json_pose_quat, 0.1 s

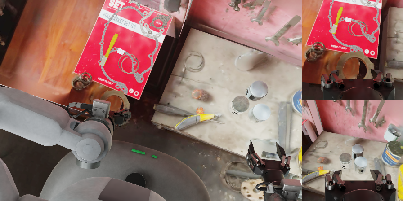R 326 -303 201, 67 18 -72, 25 -97 0, 71. L 292 146 137, 42 7 -91, 16 -99 0, 77. Camera 167 -20 1273, 16 6 -99, 33 -94 0
{"right": {"position": [0.326, -0.303, 0.201], "rotation": [0.048, -0.920, -0.116, -0.372], "gripper": 0.071}, "left": {"position": [0.292, 0.146, 0.137], "rotation": [0.018, -0.973, -0.077, -0.215], "gripper": 0.077}}

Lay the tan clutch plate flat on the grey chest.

{"right": {"gripper": 0.072}, "left": {"position": [0.301, 0.137, 0.136], "rotation": [0.018, -0.974, -0.076, -0.214], "gripper": 0.036}}
